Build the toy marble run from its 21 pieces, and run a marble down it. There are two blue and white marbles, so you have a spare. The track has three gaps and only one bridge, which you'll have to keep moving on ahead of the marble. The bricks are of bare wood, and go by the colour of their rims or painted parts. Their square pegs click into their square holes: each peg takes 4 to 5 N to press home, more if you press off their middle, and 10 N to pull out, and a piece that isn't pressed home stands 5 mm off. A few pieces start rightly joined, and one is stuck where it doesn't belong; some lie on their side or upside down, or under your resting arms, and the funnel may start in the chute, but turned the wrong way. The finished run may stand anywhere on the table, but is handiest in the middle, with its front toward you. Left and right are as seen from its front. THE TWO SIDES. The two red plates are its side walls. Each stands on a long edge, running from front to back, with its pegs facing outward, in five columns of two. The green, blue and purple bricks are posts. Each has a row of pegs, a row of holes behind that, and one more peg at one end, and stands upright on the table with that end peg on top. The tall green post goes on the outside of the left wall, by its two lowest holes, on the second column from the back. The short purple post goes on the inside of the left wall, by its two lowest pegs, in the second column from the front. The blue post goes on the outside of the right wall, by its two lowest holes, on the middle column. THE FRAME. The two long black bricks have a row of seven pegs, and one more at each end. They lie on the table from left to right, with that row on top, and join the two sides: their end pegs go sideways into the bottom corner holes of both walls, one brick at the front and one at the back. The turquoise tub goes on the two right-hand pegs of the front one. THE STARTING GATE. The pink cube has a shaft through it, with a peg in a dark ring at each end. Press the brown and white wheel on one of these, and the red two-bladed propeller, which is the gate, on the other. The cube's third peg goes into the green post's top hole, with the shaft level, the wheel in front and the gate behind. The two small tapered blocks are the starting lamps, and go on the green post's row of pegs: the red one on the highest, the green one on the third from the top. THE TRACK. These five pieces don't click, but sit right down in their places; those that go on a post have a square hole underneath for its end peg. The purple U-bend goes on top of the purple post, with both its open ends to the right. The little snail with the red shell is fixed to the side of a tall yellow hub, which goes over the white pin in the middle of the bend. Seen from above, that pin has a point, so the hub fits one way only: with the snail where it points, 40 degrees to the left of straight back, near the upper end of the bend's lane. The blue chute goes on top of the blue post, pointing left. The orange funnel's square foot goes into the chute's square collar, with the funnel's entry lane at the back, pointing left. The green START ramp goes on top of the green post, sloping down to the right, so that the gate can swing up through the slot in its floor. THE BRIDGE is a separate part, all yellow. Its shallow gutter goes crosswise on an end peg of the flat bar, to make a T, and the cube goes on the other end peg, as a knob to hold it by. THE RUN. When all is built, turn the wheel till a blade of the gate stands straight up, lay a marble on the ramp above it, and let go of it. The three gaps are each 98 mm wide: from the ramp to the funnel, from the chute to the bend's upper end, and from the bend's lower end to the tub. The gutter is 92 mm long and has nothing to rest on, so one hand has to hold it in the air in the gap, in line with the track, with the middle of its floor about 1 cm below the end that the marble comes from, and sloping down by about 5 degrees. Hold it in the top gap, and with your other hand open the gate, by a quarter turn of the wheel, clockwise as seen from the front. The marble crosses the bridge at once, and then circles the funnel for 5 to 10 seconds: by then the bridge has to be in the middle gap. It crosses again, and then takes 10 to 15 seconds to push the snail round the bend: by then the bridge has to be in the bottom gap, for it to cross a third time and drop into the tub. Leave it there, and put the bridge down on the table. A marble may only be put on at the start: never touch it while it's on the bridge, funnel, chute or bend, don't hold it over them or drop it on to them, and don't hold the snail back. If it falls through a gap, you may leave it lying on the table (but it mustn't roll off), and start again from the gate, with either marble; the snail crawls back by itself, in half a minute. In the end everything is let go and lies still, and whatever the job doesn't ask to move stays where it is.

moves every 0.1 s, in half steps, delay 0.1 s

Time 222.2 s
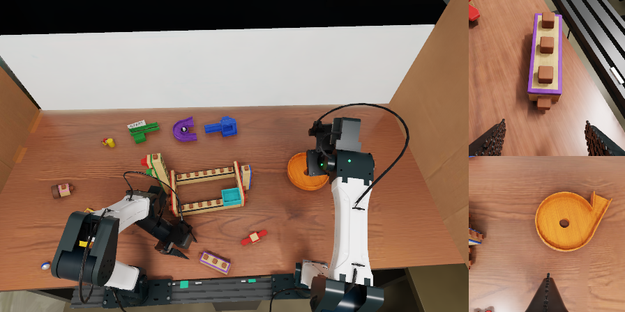C556 R563670362499581559599492512000 L472729315569566471463498407057

R530516508493512490500 L523504483495502488500
R528516508492512492500 L515504477491500489500
R528516508494512492500 L509502478488498493500
R528516506494512492500 L505502480488498493500
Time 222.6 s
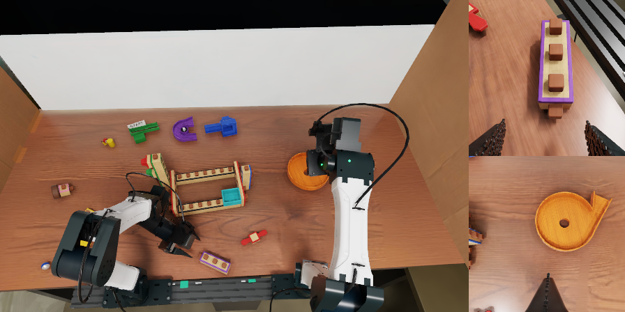C556 R563670362499581559599492512000 L474729315571565473461503408057

R528516506493512490500 L505502484488498495500
R530516506493512490500 L505502484490498495500
R530516506493512490500 L505502484490498495500
R528516508494512492500 L505500484490498495500
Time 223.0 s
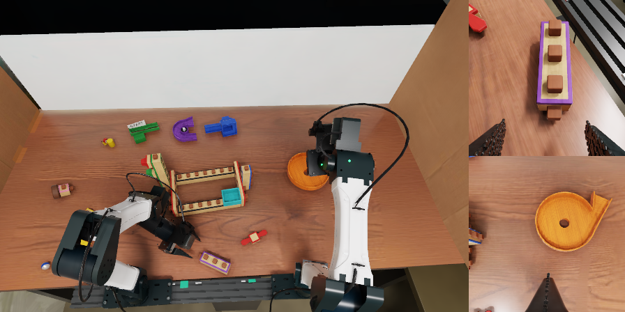C556 R563670362499581559599492512000 L474729315572564472462503408057

R528516508494512492500 L505500482490498495500
R528516506492512492500 L505500484490498495500
R528516506493512490500 L505500482490498495500
R530516506493512490500 L503502484490500495500
R530516506493512490500 L503502484490500495500
R528516508494512492500 L505502484492500496500
R528516508494512492500 L505500486492498496500
R528516506492512492500 L505500484492498496500
R528516506493512490500 L509504482492500496500
R530516506493512490500 L515508479492500496500
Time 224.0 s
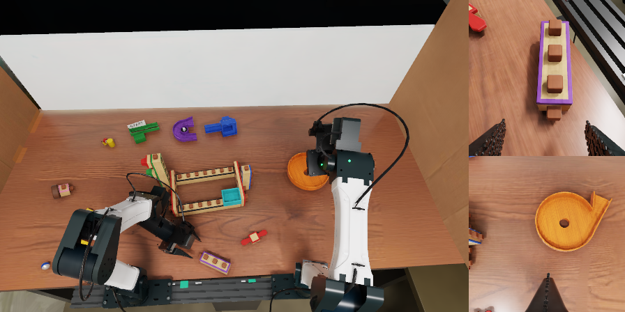C556 R563670362499581559599492512000 L474730315572564472462502408057

R530516506495512490500 L526516473490498495500
R528516508494512492500 L532522468488498495500
R528516506492512492500 L538526462484496497500
R528516506492512492500 L542528460482494497500
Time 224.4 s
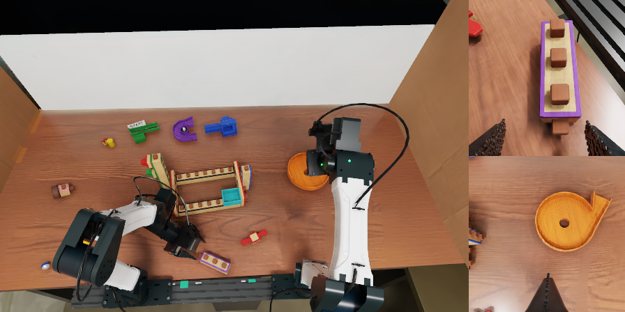C556 R563670362499581559599492512000 L479733315572564473459507409057

R528516506495512490500 L534526460480492499500
R530516506493512490500 L526522459476492501500
R528516506493512490500 L516518463476492501500
R528516508494512492500 L512516467478494501500
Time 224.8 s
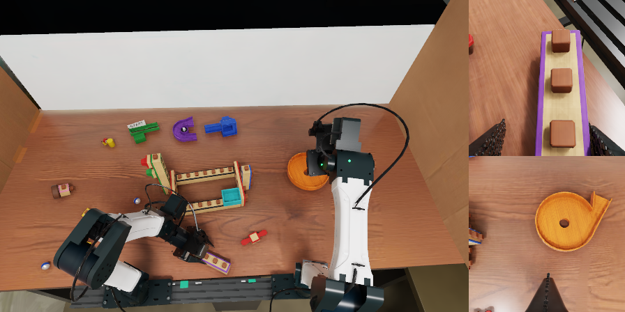C556 R563670362499581559599492512000 L485737312573563474460509409057

R528516508494512492500 L504512468480496501500
R528516506492512492500 L502508472482498501500
R528516506493512490500 L499506476486498501500
R530516506493512490500 L497506478488498499500
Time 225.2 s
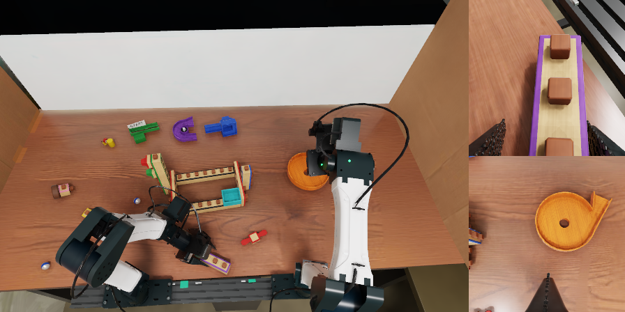C556 R563670362499581559599492512000 L487738311573563473461505408057

R528516506495512490500 L497506478488500499500
R528516508494512492500 L495504478488500499500
R528516506492512492500 L497504480488500499500
R528516506492512492500 L497504480490500499500
R528516506493512490500 L497504480490500499500
R528516508495512490500 L497504480490500499500
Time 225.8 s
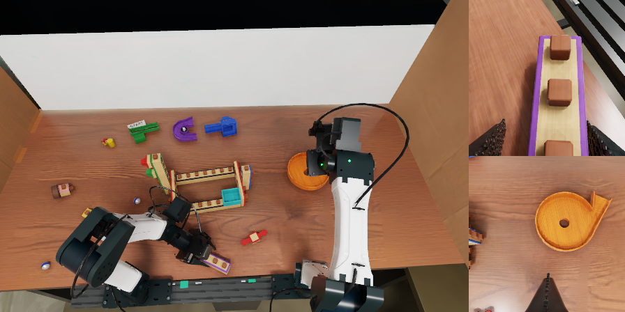C556 R563670362499581559599492512000 L487738311573563473462504408057

R528516508495512490500 L497504480490500499500
R528516506492512492500 L497504480490500499500
R528516506492512492500 L495504480490500499500
R528516508494512492500 L495504480490500499500
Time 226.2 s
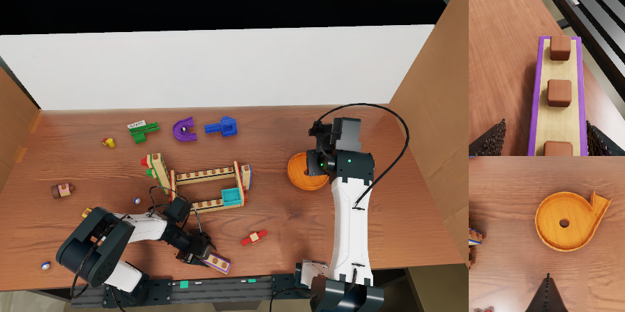C556 R563670362499581559599492512000 L487738311573563473462504408057

R528516506495512490500 L495504480490500497500
R530516506493512490500 L497504480490502499500
R530516506493512490500 L497504480490502499500
R528516506494512492500 L497502482490500497500
R528516508494512492500 L497502482490500497500
R528516506492512492500 L497502482490500497500
R528516506493512490500 L497504482490500497500
R530516506493512490500 L497504482490502499500
R530516506493512490500 L497502484492500500500
R528516508494512492500 L497502488494500500500
R528516508494512492500 L497502488494500500500
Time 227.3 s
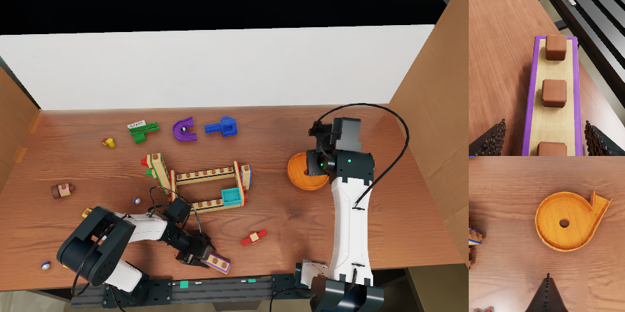C556 R563670362499581559599492512000 L487739310573562472462503408057

R528516506492512492500 L497502486494500500500
R528516506493512490500 L497500488494500500500
R530516506493512490500 L497502488494500500500
R530516506493512490500 L499500488
R528516508494512492500 L499500488
R528516508494512492500 L497500488494500500500
R528516506492512492500 L497500488
R528516506493512490500 L499500488
R530516506493512490500 L499500488
R530516508495512490500 L497500488
R528516508494512492500 L497500488494500498460
R528516506492512492500 L499500488494500498460
R528516506492512492500 L499500488494500500465
R528516506493512490500 L497502488494500500470
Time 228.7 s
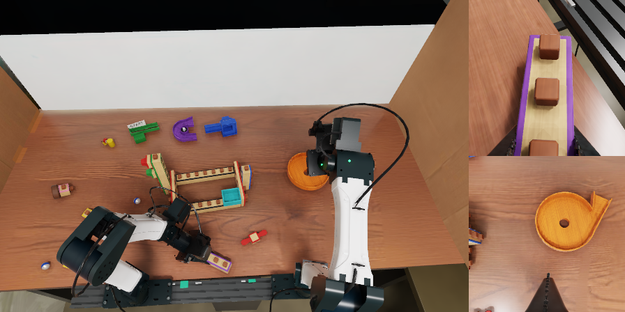C556 R563670362499581559599492512000 L487739310573562472462502408032

R528516508495512490500 L497502488494500500470
R530516506493512490500 L497502488496500500470
R528516506492512492500 L497502488
R528516508494512492500 L497502488
R528516508494512492500 L497502490
R528516506493512490500 L497502490
R530516506493512490500 L499500490
R530516508495512490500 L499500490
R528516506494512492500 L497502490
R528516506492512492500 L498502492
R528516506492512492500 L498500492
R530516508493512490500 L498500492
R530516508493512490500 L498500492
R530516506493512490500 L498500492
R528516508494512492500 L498502492
R528516508494512492500 L498500492
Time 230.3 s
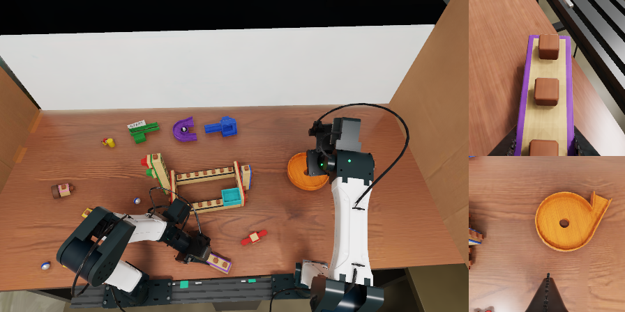C556 R563670362499581559599492512000 L486739309573562471462502407032

R528516506492512492500 L498500494
R528516506493512490500 L498502494
R530516508493512490500 L498502496
R528516506493512490500 L498500496
R528516508494512492500 L498500496
R528516508494512492500 L500500496
R528516506492512492500 L500500496
R528516506493512490500 L498502496
R530516508495512490500 L498500496
R528516508495512490500 L498500496
R528516506492512492500 L498500496
R528516506492512492500 L500492496
R528516508492512492500 L498482496
R528516508495512490500 L500468500
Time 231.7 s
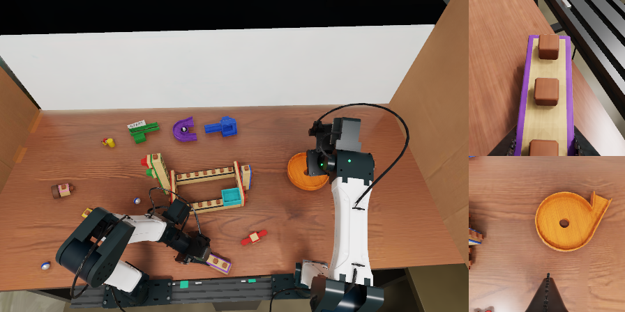C556 R563670362499581559599492512000 L486738308573562471462501407032

R530516506495512490500 L504458506
R528516506492512492500 L505452520516508505490
R528516506492512492500 L504448532527514512490
R528516508495512490500 L500460540539518520490
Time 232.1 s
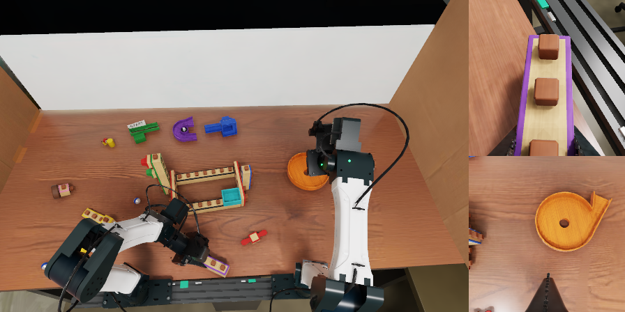C556 R563670362499581559599492512000 L485733306570563468461497408032

R528516508495512490500 L494474542547522525490
R528516506492512492500 L488484541548522529490
R528516506492512492500 L485488543548522531490
R528516508494512492500 L483488545548522531490
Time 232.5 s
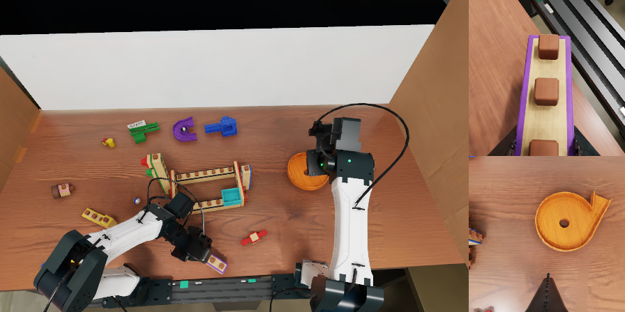C556 R563670362499581559599492512000 L484729309559576473451507413032

R528516508493512490500 L483488547548522533490
R528516506493512490500 L481488547548522533490
R528516506495512490500 L481486549550522533490
R528516508494512492500 L481484549550522533490
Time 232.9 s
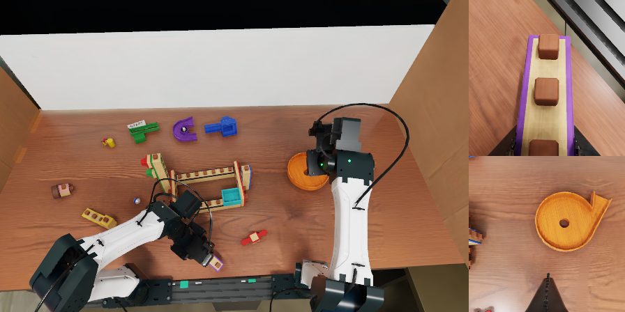C556 R563670362499581559599492512000 L482728312543589483439514422032

R528516506492512492500 L481482551550522533490
R528516506492512492500 L479480551548522533490
R528516506493512490500 L479478553548522533490
R530516508495512490500 L481476553550522533490
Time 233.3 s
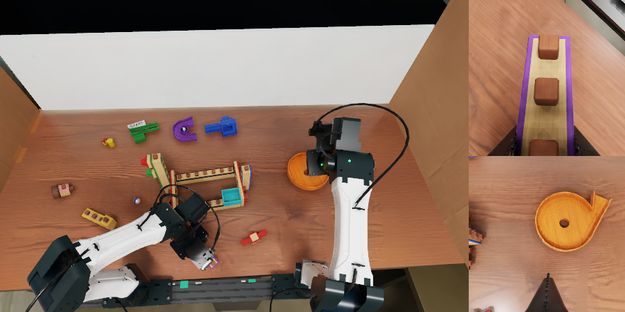C556 R563670362499581559599492512000 L479728315526596497427518433032

R528516508495512490500 L481472553550522533490
R528516506492512492500 L481470555550520533490
R528516506492512492500 L479470557552520533490
R528516508494512492500 L479468557552520535490
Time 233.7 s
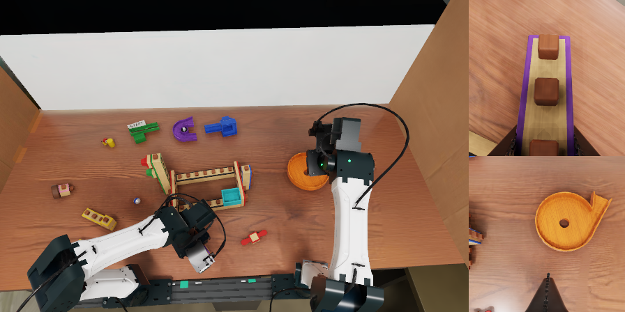C556 R563670362499581559599492512000 L477726318513598513417518447032

R528516506493512490500 L475468557554520537490
R528516506493512490500 L477466559554518535490
R528516508493512490500 L479464555552518535490
R528516508494512492500 L479466551552520537490
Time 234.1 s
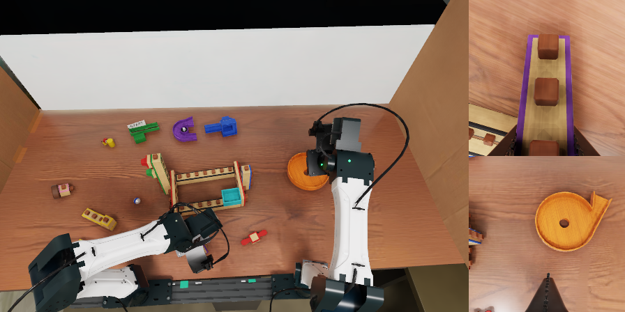C556 R563670362499581559599492512000 L474724323501595533409515460032

R528516506492512492500 L479470549552520537490
R528516506492512492500 L479486545544516533490
R528516508495512490500 L480500539536512528490
R528516508495512490500 L480506531529508526490
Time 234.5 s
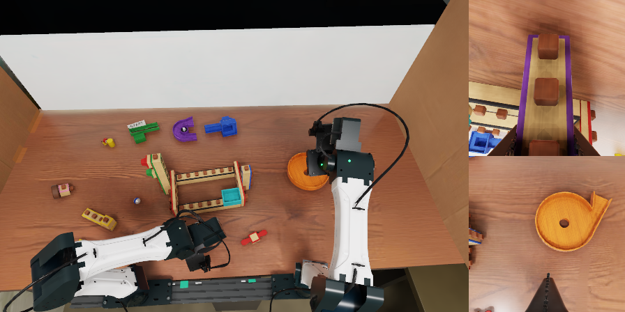C556 R563670362499581559599492512000 L473722327494586551404510472032

R528516506493512490500 L483504525523506521490
R528516506492512492500 L487502521519504515490
R528516508492512492500 L491504518515502511490
R528516508494512492500 L493506514511502511490
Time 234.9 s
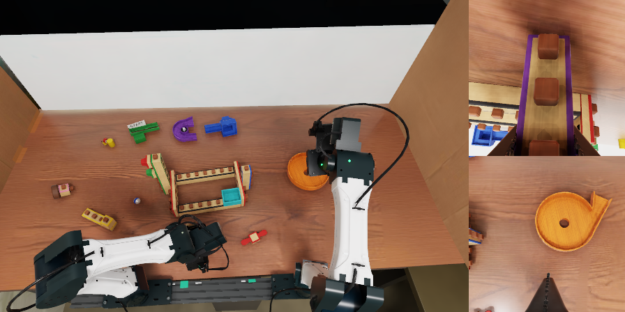C556 R563670362499581559599492512000 L472725329491582557403506475032

R528516506495512490500 L493508514509500511490
R528516506493512490500 L491508512507500510490
R528516506493512490500 L489508509505500510490
R528516508492512492500 L488508507503500510490
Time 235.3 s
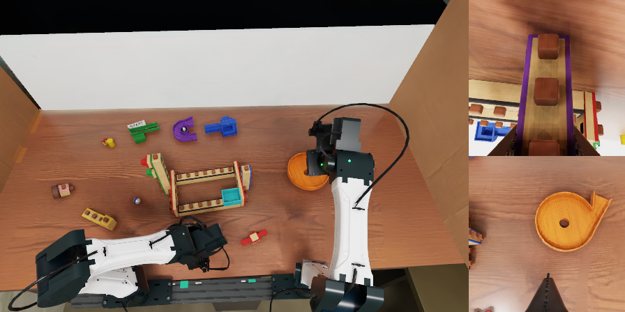C556 R563670362499581559599492512000 L472725330490580559403506476032

R528516508494512492500 L488508505503500510490
R528516506494512492500 L488508505503500510490
R528516506493512490500 L488508505503500510490
R530516506493512490500 L488508505503500510490
R530516506493512490500 L488508505503500510490
R528516508494512492500 L488506505504500508490
R528516508492512492500 L488508503502500508490
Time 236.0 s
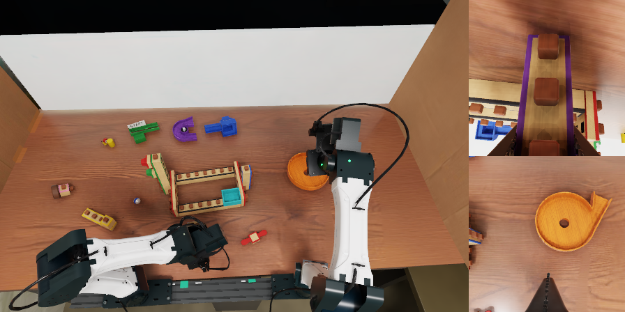C556 R563670362499581559599492512000 L472725330490579560403506476032

R528516506492512492500 L490506501502500508490
R528516508493512490500 L490506501500500506490
R528516508493512490500 L490506501500500506490
R528516506495512490500 L492506502500500506490
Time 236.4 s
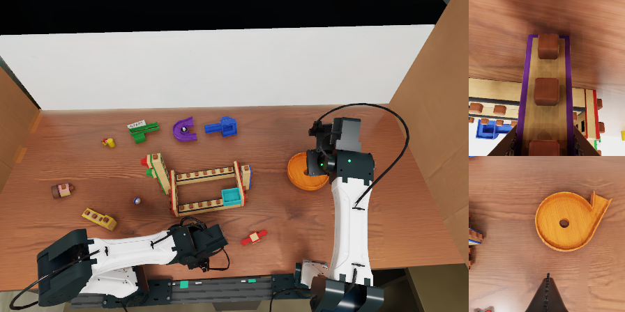C556 R563670362499581559599492512000 L472725330490579561403505477032

R528516506492512492500 L492506500
R528516506492512492500 L492506500
R528516508494512492500 L492506500
R528516508493512490500 L490506501
R528516506493512490500 L490506501
R528516506493512490500 L492506500
R528516508492512492500 L492506500
R528516508494512492500 L496504500500500502527
R528516508494512492500 L500500500500500500527
R528516506493512490500 L500492494500500500521
R530516506493512490500 L507476490
R528516506493512490500 L511464485
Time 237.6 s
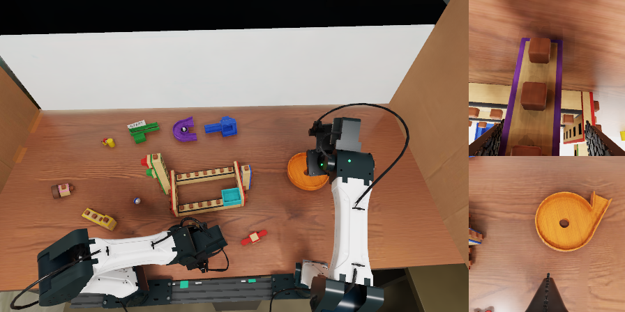C556 R563670362499581559599492512000 L471726329488579560403502477057

R528516508492512492500 L521452483505496490500
R528516508494512492500 L529428484505490482500
R528516508494512492500 L529414482505484476500
R528516506492512492500 L522412497506470468500
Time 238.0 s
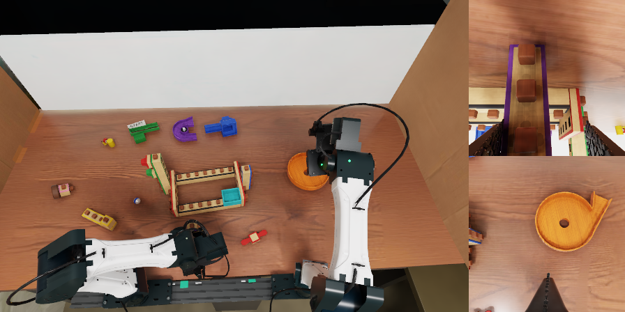C556 R563670362499581559599492512000 L470722324484580558403497478057

R528516506493512490500 L515420511504458462500
R520520503494508492500 L507434524502452460500
R512524501494502492500 L500444532500448460500
R500530496494494494500 L494448536498448460500
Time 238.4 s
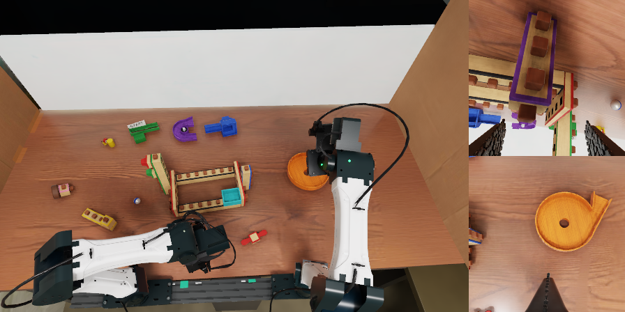C556 R563670362499581559599492512000 L470712325484582555409508460057

R490538493492490494500 L492450538498450462500
R471552488490478497500 L488448537500452462500
R453560485490470497500 L486448537502452462500
R441564481490462499500 L484446535504452462500
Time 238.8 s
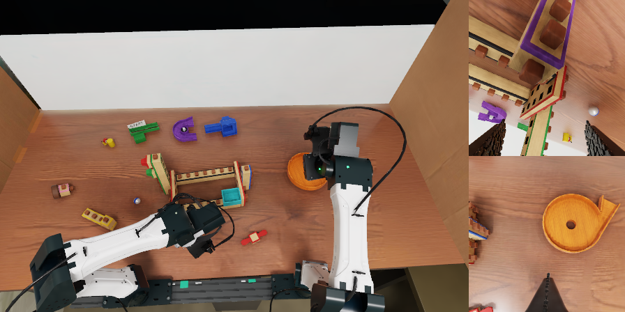C556 R559671360494580560597491522000 L467708331482585549424519438057

R435566476492458502500 L482444535504452464500
R459554486492472500500 L491454525504466472500
R457556485490470499500 L491452525506466470500
R447558483492466500500 L482450529506462470500
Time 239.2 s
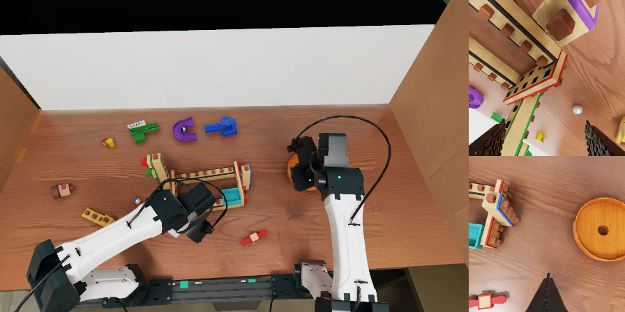C556 R548676356479579558591494542000 L463704336482588544442527423057

R461556486490474497500 L487452525507470474500
R457556483492472498540 L485450525508468472500
R449560483492466498540 L478448527508462470500
R463556486490474497540 L485452523509468475500
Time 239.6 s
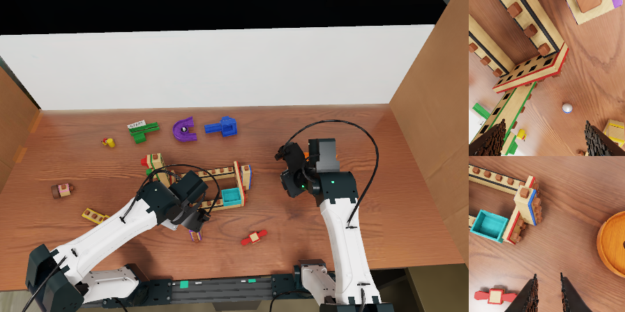C556 R539680353466578553581495558029 L459700339483590541459531414057

R459558484490472497531 L483454523512468473500
R449560481492466500520 L475454525510462471500
R463558482492474498506 L481454523511470475500
R459558482492472498500 L479458523513468475500
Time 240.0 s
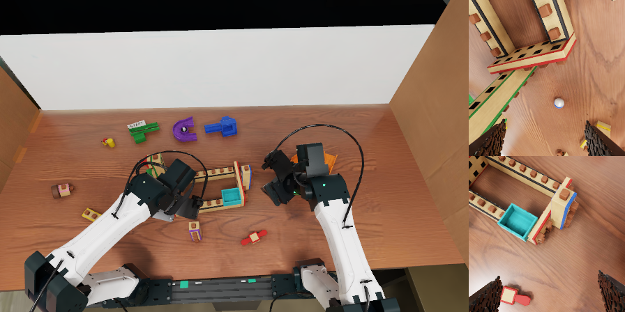C556 R530684350455577545568497573070 L454697342484590540478536409057

R449560479494466498500 L473462524512462473500
R461556482492474498500 L479464523513470477500
R459560480490472495500 L478464527516468473500
R449564479490468497500 L474466531518462471500
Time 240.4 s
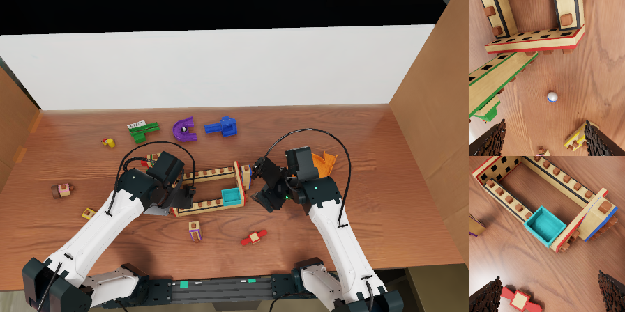C556 R522687347445575538554497584070 L449696344485591539496538408057

R435574472490458497500 L460470532518456469500
R434580468488456497500 L458472532518454469500
R432578468490456495500 L454476527520454469500
R432578466490456495500 L455478523520454469500
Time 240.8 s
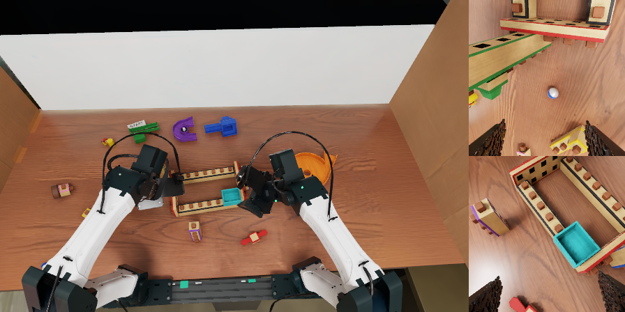C556 R510692343435572524532498595070 L442695349487590541521543412057

R434578464492456496500 L451482519518454469500
R436578464492454496500 L449486517518454469500
R436578462492454496500 L447486515518454471500
R438578464492456496500 L449484511518456471500
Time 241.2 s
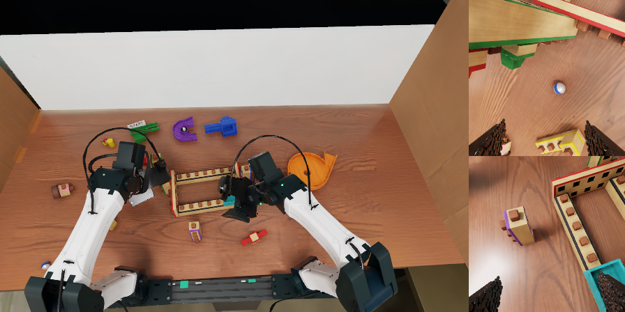C556 R497698338429570505506498600070 L433694353488588546548545425057

R459564474494470496500 L465482508515468479500
R469558478494476494500 L470482506517472481500
R471554480496480494500 L468482506517474481500
R469558482496480494500 L464482506517472483500
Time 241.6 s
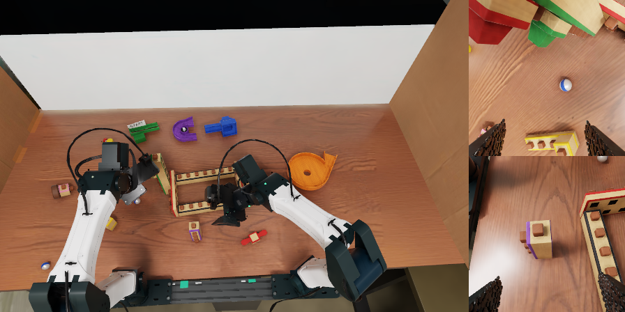C556 R488703333427568491486499599070 L425694354488587548564544437057

R479550489496486492500 L476482505513480487500
R486546493496494492500 L480482503513482487500
R490540499496498492500 L480480503513482489500
R492540500496500492500 L480480503513484491500
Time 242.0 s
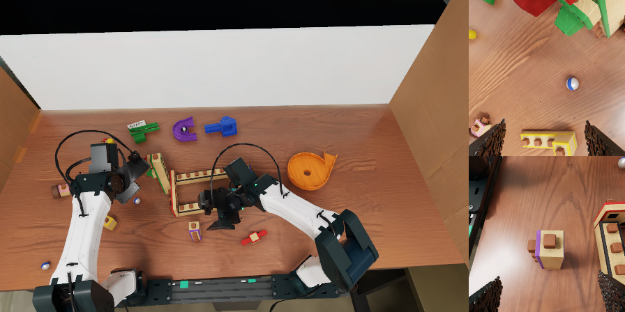C556 R484706331428567485478498598070 L421694354487585550573542446057

R494544500495502490500 L482480503513484491500
R494544498495502490500 L482482503513486491500
R496546498495504488500 L480482503513486491500
R498548498493504488500 L482482501512486493500
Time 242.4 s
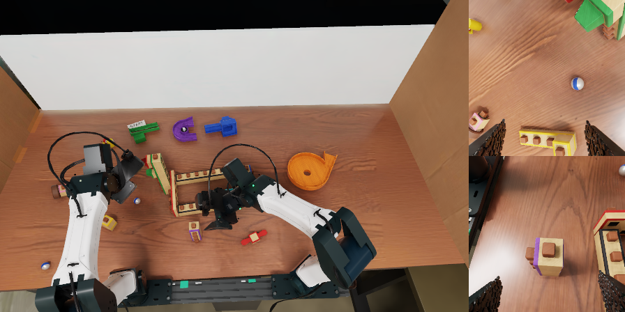C556 R482707331427566484476496597070 L418694355487585552578541453057

R502548498493506486500 L488480501512490495500
R506548500491506485500 L494480502510492497500
R508546500493506486500 L496482502508494496500
R508546500493508486500 L496482502508496496500
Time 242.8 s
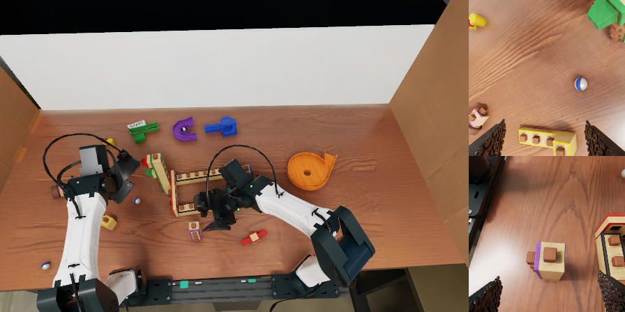C556 R481707330427566484475496597070 L416693355486584553580541456057

R508544500493508486500 L498482502508496496500
R508544500493508486500 L498482502508496498500
R510544501493508486500 L498482502508496498500
R510544501493508486500 L496482502508496498500
R510544501493508486500 L496482502508496498500
R510544501493508486500 L496482504508496498500
R510544501493508486500 L498482502508496498500
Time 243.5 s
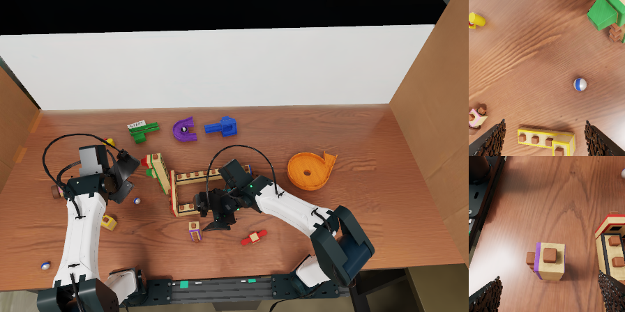C556 R481707330427566484475496597070 L416694355487584553581540457057

R510542501493506486500 L498482502508496498500
R508532500495504490500 L496482502508496498500
R506518502498502494500 L496480502508496498500
R504510500 L498482502508498498500
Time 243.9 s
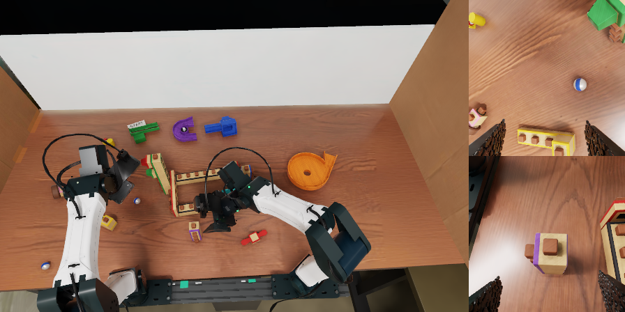C556 R481711330429569483477500597070 L416694355487584553581540457057

R504510500 L498480504508498498500
R504510500 L496480502508496498500
R504510500 L496480502508496498500
R504510500 L496480502508496498500
R504510500 L496480502508496500500
R504508500 L496480502508496498500
R504506500 L496480502508496498500
R502504500 L496480502508496498500
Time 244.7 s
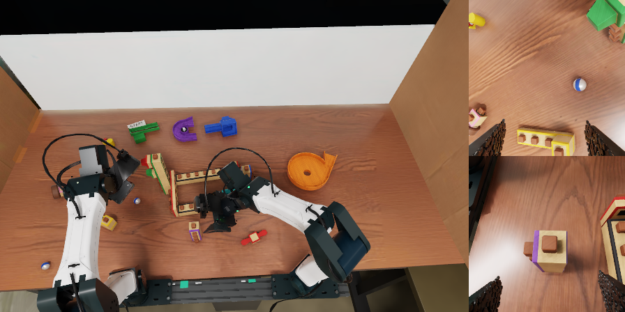C556 R482712331430570483477500597070 L416694355487584553581540457057

L496480502508496500500
L496480502508496498500
L496482504506498500500
L496486504506498500500
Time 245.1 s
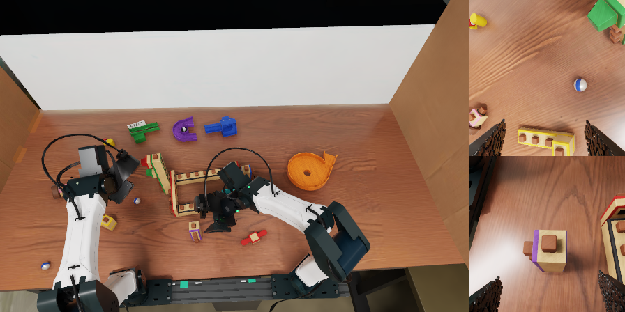C556 R482712331430570483477500597070 L416693354487583554581540458057

L498486504506498500500
L498486504
L498486504
L498486504
L498486504
L498486504
L498486504
L498486502
L498488502
L498490502
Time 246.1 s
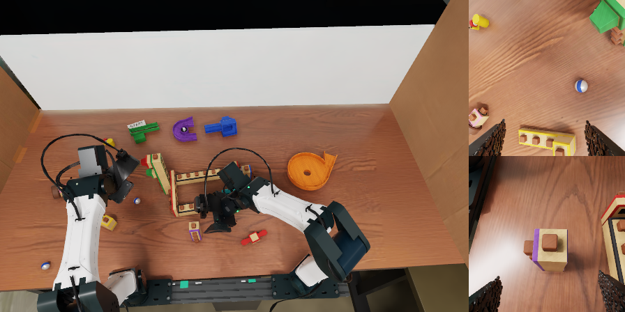C556 R482713331430570483477501597070 L416692355487583555581541458057

L498492502
L498492502
L498492504
L498492504
L498494504
R496506498500502500500 L498494502
R490510495500504500500 L498494502
R478520495500506500500 L500494502
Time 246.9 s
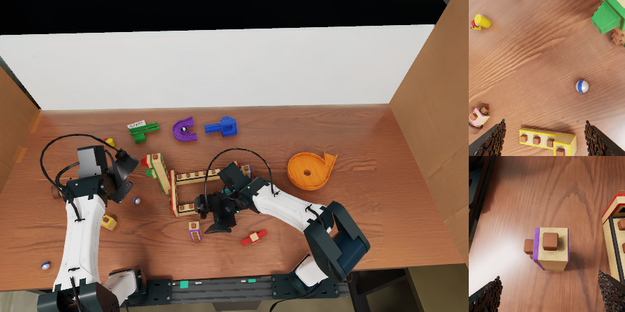C556 R482713330431570484478501597070 L416692355486582555582541459057

R468524492500510500500 L500494502
R465534488498514498500 L500494504
R465538488496516498500 L500494504
R469536490494516498500 L500494504
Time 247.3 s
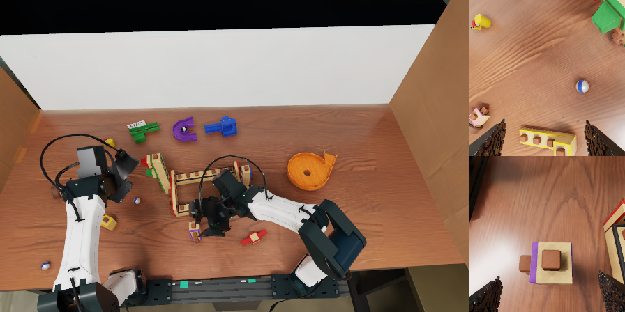C556 R477718329429569487480497598070 L416692354486582555582541459057

R476532493494516496500 L500494502
R480522495494514498500 L500494504
R482514497496512498500 L500494502
R488506499498508500500 L500494502
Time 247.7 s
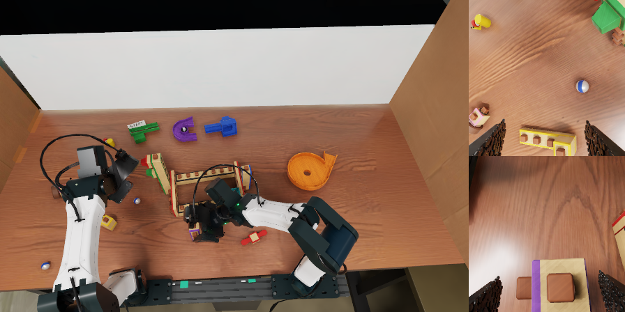C556 R473723327429570490485499599070 L416692354486582555582541459057

R492502502498506500500 L500494504
R494498502 L500494504
R494498502 L500494502
R492496502 L500494502
